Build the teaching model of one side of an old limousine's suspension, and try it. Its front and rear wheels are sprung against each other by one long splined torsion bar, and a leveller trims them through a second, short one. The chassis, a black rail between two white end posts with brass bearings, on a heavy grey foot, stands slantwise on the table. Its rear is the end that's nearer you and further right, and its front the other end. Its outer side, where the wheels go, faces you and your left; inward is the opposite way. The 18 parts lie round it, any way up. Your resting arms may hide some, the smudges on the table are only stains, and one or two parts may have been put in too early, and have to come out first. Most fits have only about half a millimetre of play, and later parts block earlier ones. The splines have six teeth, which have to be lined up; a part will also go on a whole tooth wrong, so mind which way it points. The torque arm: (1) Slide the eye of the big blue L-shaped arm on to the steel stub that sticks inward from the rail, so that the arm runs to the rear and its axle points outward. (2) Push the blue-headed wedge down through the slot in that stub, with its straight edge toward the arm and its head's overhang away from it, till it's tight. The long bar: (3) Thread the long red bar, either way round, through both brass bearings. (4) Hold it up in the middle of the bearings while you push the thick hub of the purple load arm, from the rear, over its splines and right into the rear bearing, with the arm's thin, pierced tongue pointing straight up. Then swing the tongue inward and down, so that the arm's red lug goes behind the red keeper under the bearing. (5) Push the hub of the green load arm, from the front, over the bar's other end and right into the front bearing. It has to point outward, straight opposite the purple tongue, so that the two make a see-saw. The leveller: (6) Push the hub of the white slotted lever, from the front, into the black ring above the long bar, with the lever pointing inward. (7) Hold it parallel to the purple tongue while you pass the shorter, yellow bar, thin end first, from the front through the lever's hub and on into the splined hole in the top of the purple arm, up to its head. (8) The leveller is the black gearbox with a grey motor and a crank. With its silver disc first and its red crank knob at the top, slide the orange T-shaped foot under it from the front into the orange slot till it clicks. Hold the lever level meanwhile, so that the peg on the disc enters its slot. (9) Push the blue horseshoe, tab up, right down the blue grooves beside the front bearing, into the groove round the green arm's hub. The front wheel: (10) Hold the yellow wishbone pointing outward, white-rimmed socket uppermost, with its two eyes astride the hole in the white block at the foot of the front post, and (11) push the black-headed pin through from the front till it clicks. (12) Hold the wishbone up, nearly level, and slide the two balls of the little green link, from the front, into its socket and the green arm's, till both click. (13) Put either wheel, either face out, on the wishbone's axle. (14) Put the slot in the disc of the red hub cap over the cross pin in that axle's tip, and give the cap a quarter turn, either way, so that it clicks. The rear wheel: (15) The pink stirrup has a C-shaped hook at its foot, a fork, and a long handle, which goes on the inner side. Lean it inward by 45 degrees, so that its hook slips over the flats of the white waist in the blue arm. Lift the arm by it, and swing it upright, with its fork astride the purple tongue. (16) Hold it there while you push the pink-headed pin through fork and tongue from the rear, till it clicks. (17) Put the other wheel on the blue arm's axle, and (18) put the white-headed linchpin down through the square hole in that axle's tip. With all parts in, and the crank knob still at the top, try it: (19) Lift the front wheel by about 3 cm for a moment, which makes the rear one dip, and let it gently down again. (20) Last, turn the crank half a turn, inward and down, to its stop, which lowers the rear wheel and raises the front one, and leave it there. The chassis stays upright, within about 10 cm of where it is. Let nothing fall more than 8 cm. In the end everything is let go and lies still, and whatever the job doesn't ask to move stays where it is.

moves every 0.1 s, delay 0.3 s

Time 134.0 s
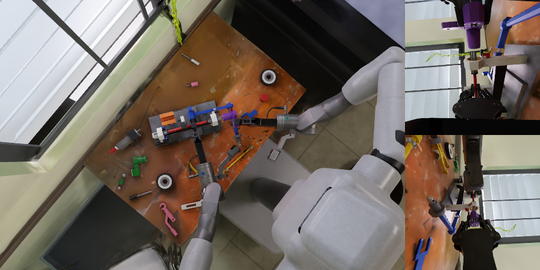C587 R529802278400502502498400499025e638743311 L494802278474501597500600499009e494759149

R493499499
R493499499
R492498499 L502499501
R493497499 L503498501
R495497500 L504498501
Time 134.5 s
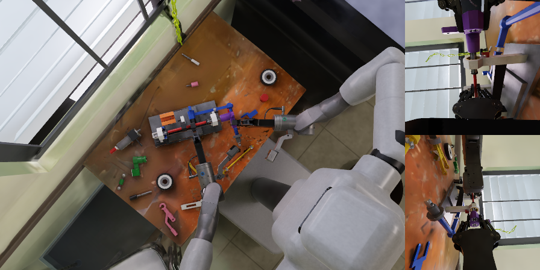C587 R527803278400502502498400499025e637743311 L494802277474501597500600499009e493759149

R496497500 L505498502
R496497500 L505498502
R496497500 L505498502
R496497500 L505498502
R496497500 L505498502
R496497500 L505498502
R496497500 L505498502
R496497500 L505498502
R496497500 L505498502
R496497500 L505498502
R496497500 L505498502
R499497501 L505498502
R502497502 L505498502
R502497502499499501490 L505498502
R503498502 L503499501
R504499504499499500490
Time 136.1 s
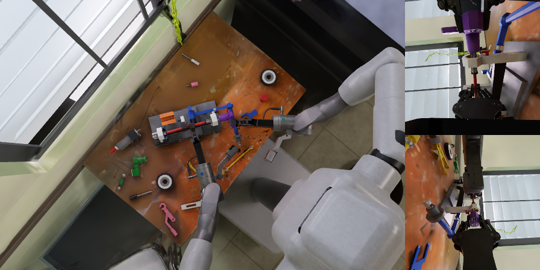C587 R527803278400501502499400499025e637743311 L494802277474501597500600499009e493759149

R503500503 L498500499
R501500502 L498500499
L498500499
L498500499
L498500499
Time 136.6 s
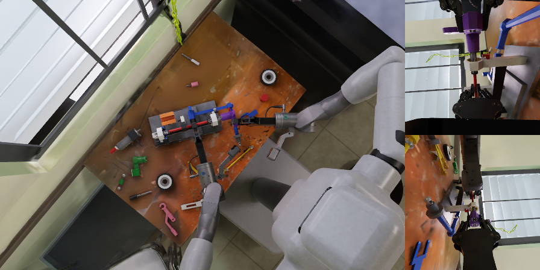C587 R529802279400501501499400501025e638742311 L495802278475501597500600499009e494759150

L498500499
L498500500
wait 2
R500499499
R499499498
R499499498501500500490
R499500498502500501490
R498500497503500501490
R499500497503500501490
R499500498
R499499499499499500490
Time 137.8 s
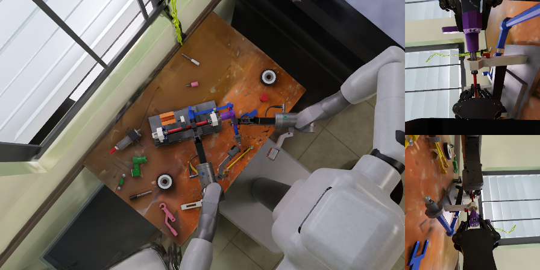C587 R528802279400500501500400497025e638742311 L495802277475501597500600499009e494759149

R499499499497499500490
R499499500496500499490
R499498500496500499490
R499498500496500499490
R499498500496501499490
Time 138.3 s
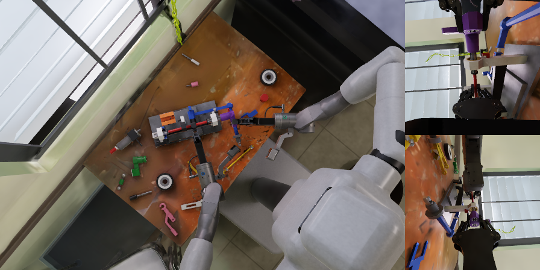C587 R528802278400501501499400499025e638742311 L494802277474501597500600499009e494759149

R499499499496500499490
R499499499499500500490
R499500500502500501490
R498500499503500501490
R498500499503500501490
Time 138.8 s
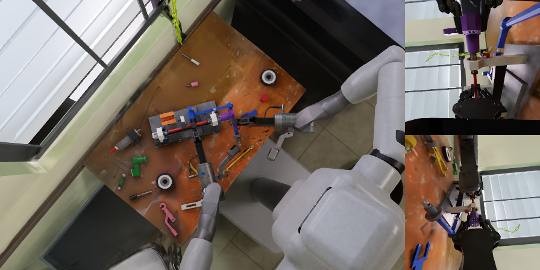C587 R528802278400502501498400504025e638742311 L494802277474501597500600499009e494759149

R497500498
R495500498
R496499498
R498499499
hold
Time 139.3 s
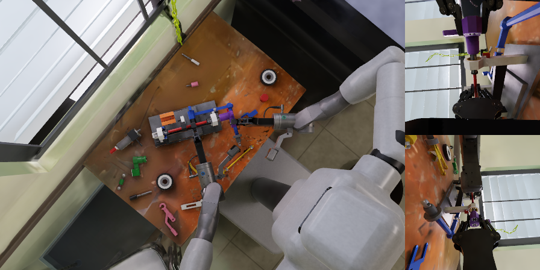C587 R526802278400501501499400501025e637743311 L494801278474501597500600499009e493759149

hold
R496500499500501500490
R494500498501502499490
R494500498
R494500498
R494500498
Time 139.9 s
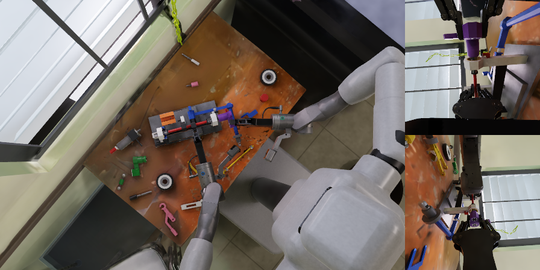C587 R525802278400502502498400500025e636743311 L494801278474501597500600499009e494759149

R494500498
R496501499
hold
hold
hold
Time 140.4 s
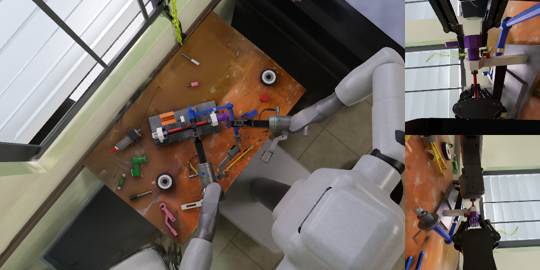C587 R522802277400502502498400500025e634745311 L494801278474501597500600499009e494759149

R496500499
R491500498
R493500498
R495500498
R494500498
R493500498
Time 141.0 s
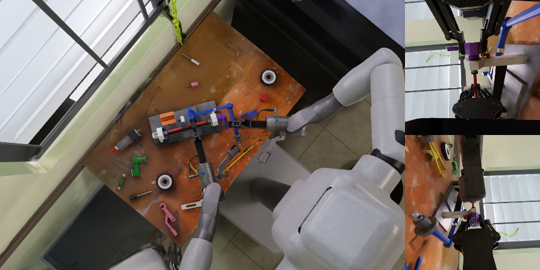C587 R520802276400502502498400500025e633746311 L494801278474501597500600499009e494759149

R493500498
R493500498
R493500498
R496500499
R498500499
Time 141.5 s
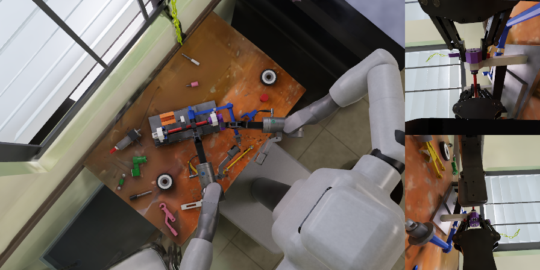C587 R517802275400502502498400500025e631747311 L494801278474501597500600499009e494759149

R498500499
R498500499
R498500499
R498500499
R498500499
R498500499
R498500499
R498500499
R498500499
R498500499
R498500499
R498500499 L500500500500500500516
R498500499 L500500500500500500516
R498500499 L500500500500500500513
R498500499
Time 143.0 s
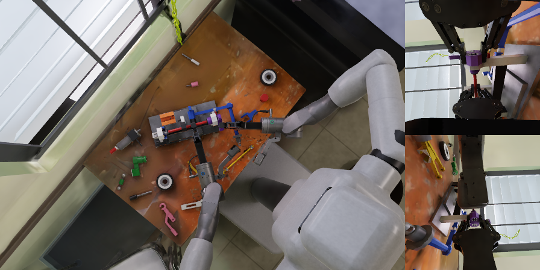C587 R516802275400502503498400500025e630747310 L494801278474501597500600499011e494759149

R498500499
R498500499
R498500499
R498500499
R498499499
R498499499
R498500499
R499499500495500499490 L502501491
R499498500491500498490 L504501483
R499497500486500496490 L506502476
R500497501484500495490 L507501475
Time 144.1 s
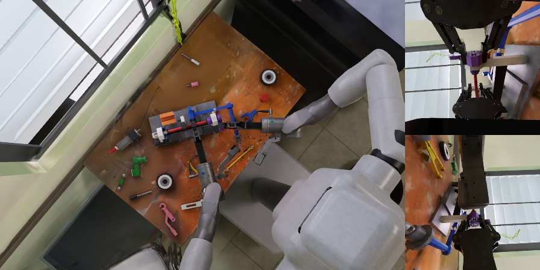C587 R516802275400502502498400502025e631746311 L495801277475500597500600500023e494759148

R500498500490500497490 L505502483
R499498501490500497490 L502502493
R499497501484500496490
R499496501482500495490
R499496502483500494490
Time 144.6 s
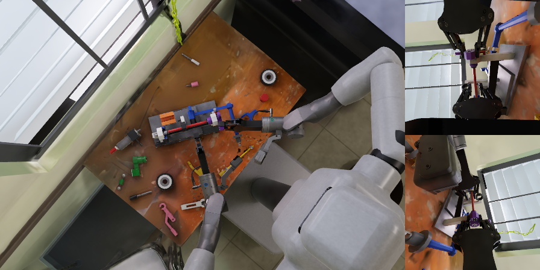C587 R516801275400509501492404525025e634744312 L497802268475501597500600499023e494757142

R499496502483500495490
R499496502482500495490
R499496503482500495490
R499496503483499495490
R499497503483499495490
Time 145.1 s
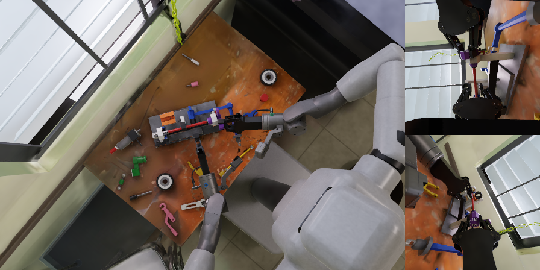C587 R516799276402517497484419556025e637740313 L497802268475501597500600499024e494757142

R499497503483500495490
R499497503483500495490
R499497504483500495490
R499498504483500495490
R499498504483500496490
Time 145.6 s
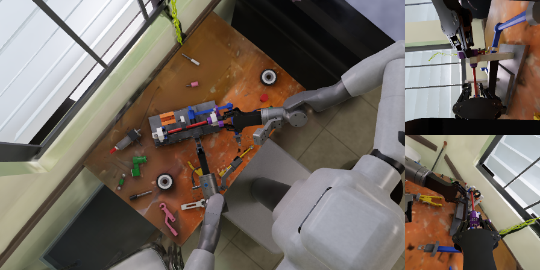C587 R516797277403524490477444580025e640736313 L497802268475501597500600499024e494757142

R498498504483500496490
R498498504483500495490
R498499504483499495490
R498499505483499496490e504502498
R499499504486500496490e503503498
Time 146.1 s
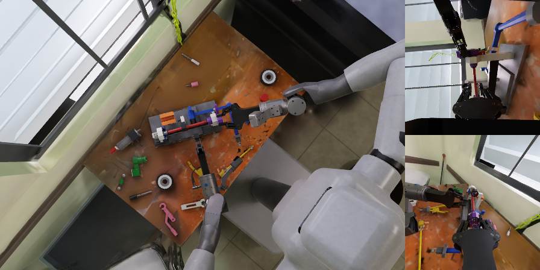C587 R515796279406528481474476594025e641733314 L497802268475501597500600499024e494757142

R499499504487501497490
R499499502493500498490
hold
hold
hold
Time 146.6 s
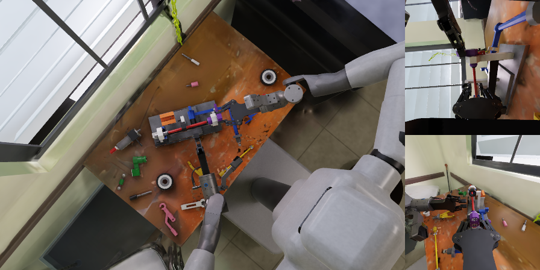C587 R515796281408528474473501596025e642733314 L497802268475501597500600499024e494757142

hold
R508497503500500501516 L494502496500498496500
R516495505500500501516 L488504492499497491500
R523494507500500500513 L482506487498497486500
R526495505 L477507485498496484500
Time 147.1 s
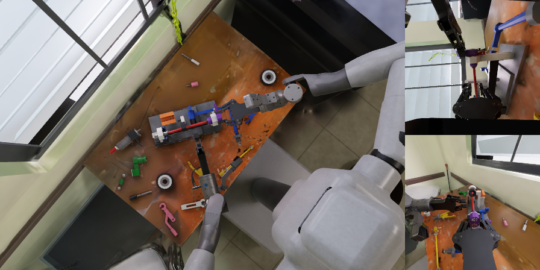C587 R516795281408528474473501596026e644732313 L496802267474502596503600499024e494756141

R517498503 L475508483498495483500
R507501500 L475508483498495482500
R502501498 L475508483498495482505
R502502498 L475507483498495483505
R501501498 L475507483498495483506
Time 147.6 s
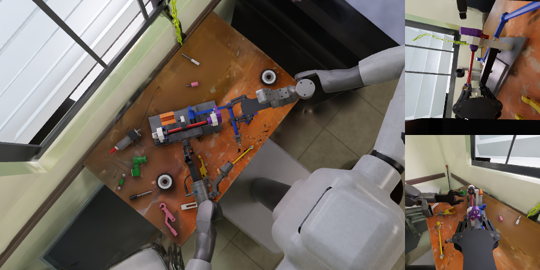C587 R524793284407527474473501596039e649727312 L485807259469515594533594496024e493752134

L474507483498495483500
L474507484498496483505
L473506484498496483500
L472505484498495483506
L472505484498495483500
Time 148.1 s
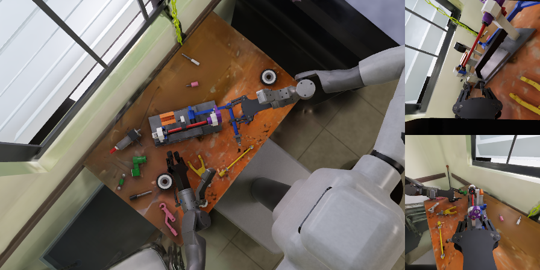C587 R524793283408527474473501596039e649727312 L474813250469530590563577496031e493745127

L472505484498495484505
L471505484498495484500
L472505484498495483505
L471505483498495483500
L470505484498495484500
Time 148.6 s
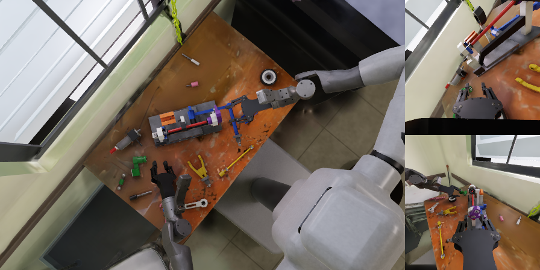C587 R524793283408527474473501596039e649727312 L461818241474545586586551499039e493740123

L471505485498495485500e501501500
L480501491499497492500e501503500
L485502492499497492500
L488505492499498489500
L483502493500497492500
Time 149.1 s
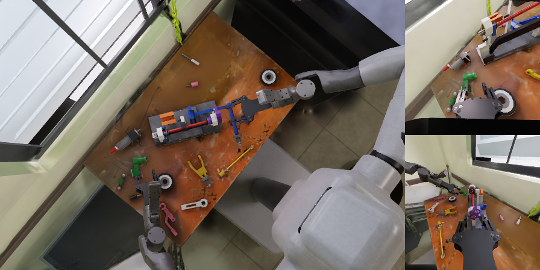C587 R524793283408527474473501596039e649727312 L449821233481554582596526505042e492737122

L486500496500497494500
L490500497500498495500
L491499498500499495500
L492500498500499496500
L492499499500499497500
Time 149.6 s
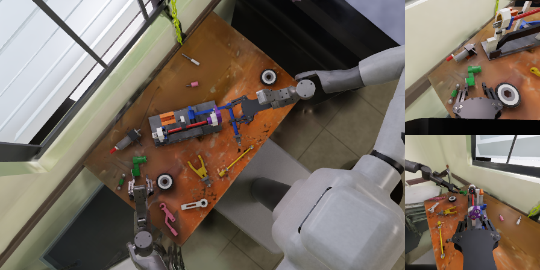C587 R524793283408527474473501596039e649727312 L444824229486559580599511509042e492738123

L493499499500499496500
L492499499500499496500
L494498500
L497497502
L499497503
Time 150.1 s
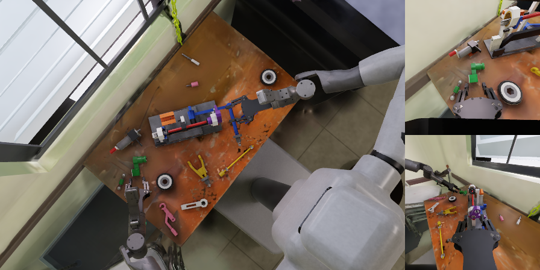C587 R524793283408527474473501596039e649727312 L441825226490561579599503510042e491739124

L499497503
L499497503
L499497503
L499498502
hold
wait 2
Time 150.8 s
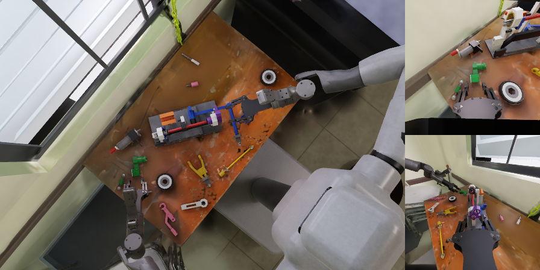C587 R524793283408527474473501596039e649727312 L441825227490561579599503510042e491739125

hold
L499505507501500498500
L499509512502500497500
L500507511
L499506508501501499495
L499507507501501499495
L499507506
L500506505501500499500
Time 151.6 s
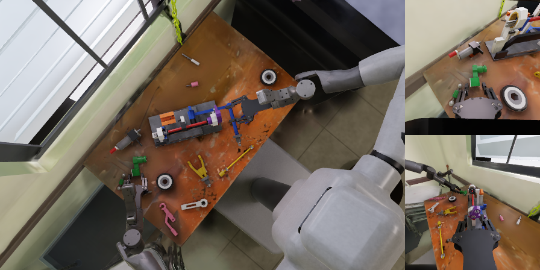C587 R524793283408528474473501596039e649727312 L441828231493559580600499510041e490742129

L500505505
L500505504
L500505505
L500504505
L501503502
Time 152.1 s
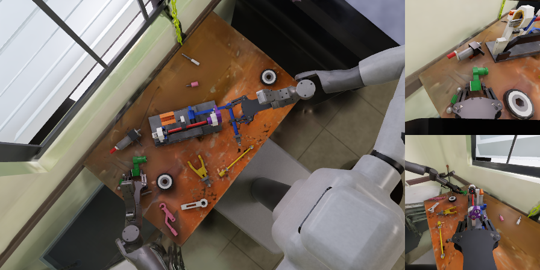C587 R524793283408528474473501596039e649727312 L440830234493558581599498510038e490745132

L501503499
L501503498499500499463
L501503498499500499463
L501503499499500500472
L501503499499500500472
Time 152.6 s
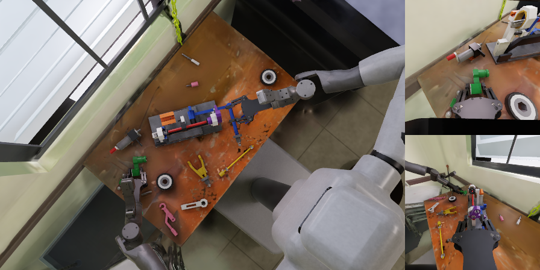C587 R524793283408528474473501596039e649727312 L440830236493558581599498510030e490746134

L502503498499501500472
L502503498
L501503498
L501503499
L501503499
L502503498
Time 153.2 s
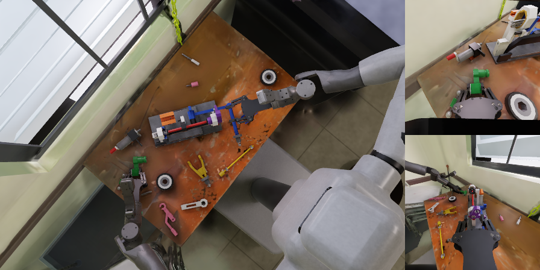C587 R524793283408528474473501596039e649727312 L440830236494558581600497509030e489745133

L502503498
L502503498
L501503498
L501503498
L501503498
L501503498
L501503498
L501503498
R492491497498500500500 L501489499
R484482493496499499500 L501476499
R471471485495499499500 L502466510494498499490
R463467480495500498500 L503462521488496498490
R466478474498502496500 L505462527489497498490
R472491473502504494500 L503467524491498499490
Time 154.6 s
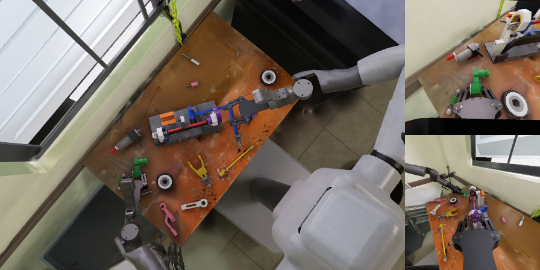C587 R519788281408529472473507596039e646728313 L441826234494564576599496511030e488742132

R475497470502504493500 L504472523491498499490
R484495480501502497500 L502480517496499500490
R485499480501502497500 L502480517496499499490
R480507478503504493500 L502481515491498498490
R476504468503503493500e460529493 L503473523491498499490
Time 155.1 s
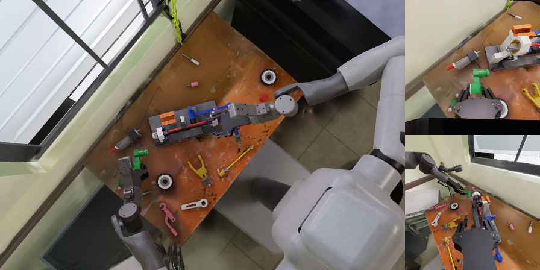C587 R505784269410539478480508598039e634735315 L444814243493578562599496516030e484738137

R485500479502502497500e476520494 L500480517496499500490
R485505481501502499500 L501481516497499499490
R480513480502502497500 L502482513492497498490
R477515473502501497500 L504476520492498499490
R486509484 L501482515497499500490
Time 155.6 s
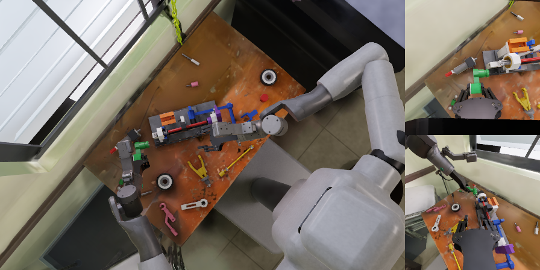C587 R497787260413548488488504599039e620744313 L446809248494588547598495521030e481737147

R486512485500499501500 L504488511500500500490
R480519486501499503500 L509493508499499500490e497491506
R477523481501499503500 L515491512499500499490e496490507
R487515487 L507492507
R487515489500498503500e492513488 L502494505
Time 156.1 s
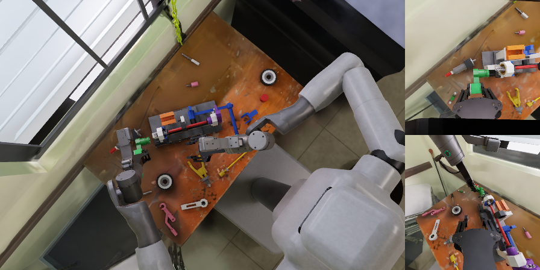C587 R487794251413548489488501599039e608751308 L449803253495592539597495525030e479735155

R482519489500497506500 L500496503
R483523488499497505500 L500496503e497486499
R486519491500497504500 L500496503e496483499
R489514493500498503500 L496495501
R491511494500499503500 L498496502
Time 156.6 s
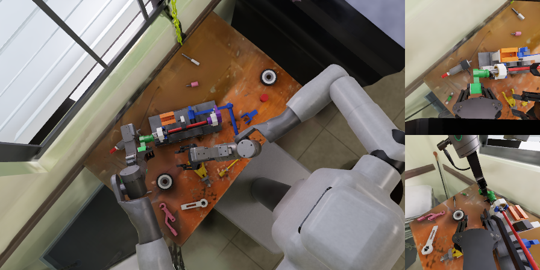C587 R478803244410541486484499599039e601757301 L452802255496592538597494524030e479732157

R492510495500499502500 L499496502
R494509496500499502500 L499496502e497487499
R495506496 L499496503e497484499
R496506496500499501500 L496495501
R495505496500498502500 L498495502
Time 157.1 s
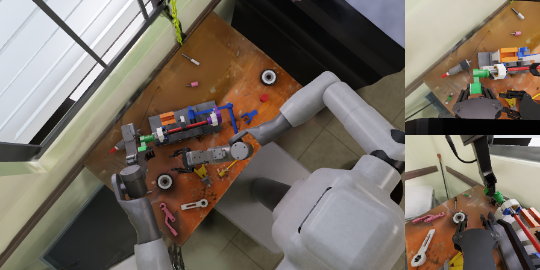C587 R473808242408536484482498598039e598760297 L452803254496592538597494524030e478729157

R495505497 L499496502
R496505497 L499496503e498489500
R498502498 L499496503e498489500
L497495502
L499495503
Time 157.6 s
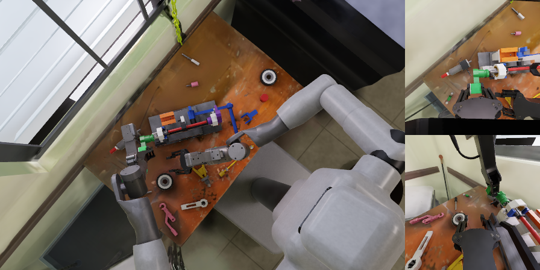C587 R471811240408535482480498598039e596761296 L452803254496592538597495524030e477725157

L499496503
L500496503
L500496503
L500496503
L500496503
L500496503
L499496503
L499497502
L500498501
hold
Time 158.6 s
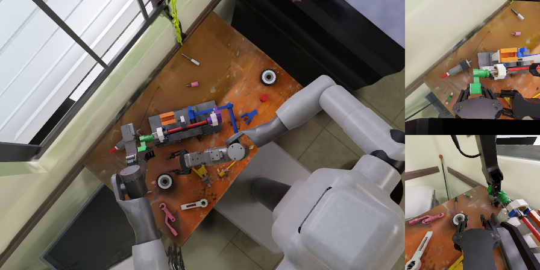C587 R471811240408535482480498598039e596762295 L451802254495592538597496524030e477723157

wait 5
L500499502502499501490
L500498503504498501490
L503501501
L504502500
L504502501e499492500
L503502500502500500490e499491497
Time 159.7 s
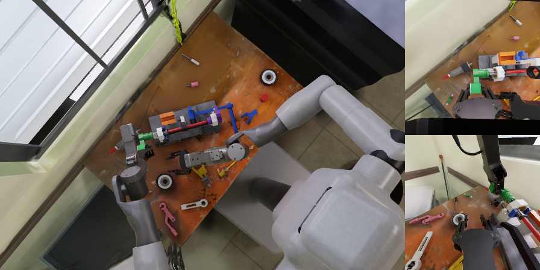C587 R471811240408535482480498598039e596762295 L451800256493591542597496526030e477723156

L501501499
L502502499501500501490
L502501501499500500490
L502502499497501499490
L502501501496501499490
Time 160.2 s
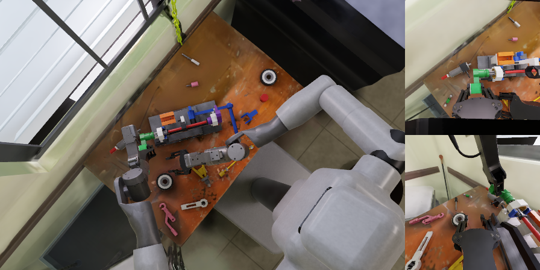C587 R471811240408535482480498598039e596762295 L452800256492589544597496526030e477721155

L502500501496500499490
Le499488508
L501500500e499487505
L500500499500501501490
L502502500502501501490
